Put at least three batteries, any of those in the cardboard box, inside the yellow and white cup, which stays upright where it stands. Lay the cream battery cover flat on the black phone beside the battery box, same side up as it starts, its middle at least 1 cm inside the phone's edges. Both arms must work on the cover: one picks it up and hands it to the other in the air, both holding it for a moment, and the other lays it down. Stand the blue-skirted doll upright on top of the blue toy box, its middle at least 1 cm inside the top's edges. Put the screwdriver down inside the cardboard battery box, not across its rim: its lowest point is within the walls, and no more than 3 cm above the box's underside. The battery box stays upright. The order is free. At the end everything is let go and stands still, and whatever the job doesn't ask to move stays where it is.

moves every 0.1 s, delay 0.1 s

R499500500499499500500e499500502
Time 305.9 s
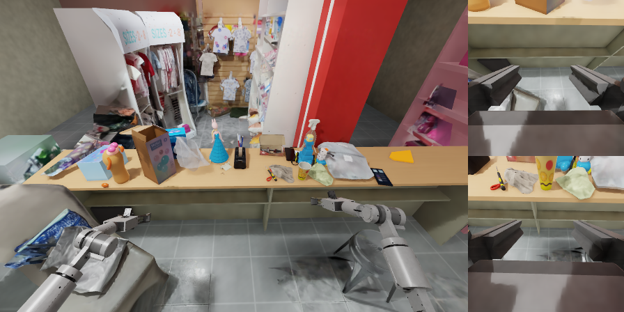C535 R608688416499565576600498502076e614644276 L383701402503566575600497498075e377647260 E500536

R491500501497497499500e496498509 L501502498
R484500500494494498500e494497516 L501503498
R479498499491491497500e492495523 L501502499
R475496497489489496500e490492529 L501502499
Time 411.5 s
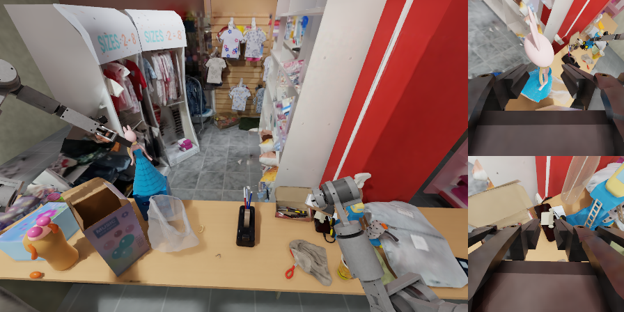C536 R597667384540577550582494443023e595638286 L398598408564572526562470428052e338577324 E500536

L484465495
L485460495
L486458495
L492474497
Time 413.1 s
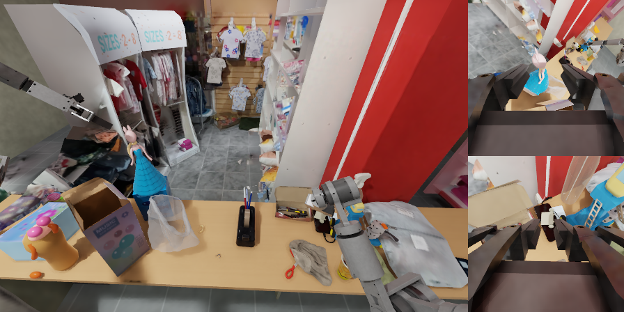C536 R597667384540577550582494443023e595638286 L390579405564572526563470428052e337565325 E500536

hold
hold
hold
hold
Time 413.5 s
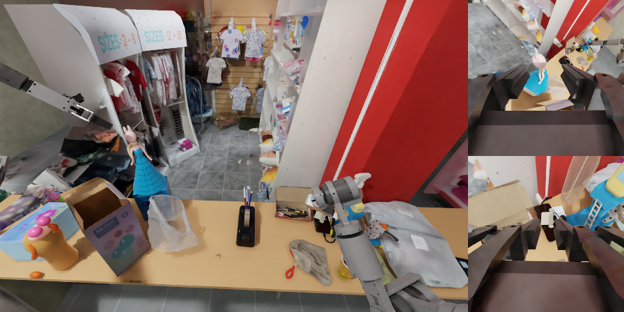C536 R597667384540577550582494443023e595638286 L390579405564572526563470428052e337565325 E500536

done
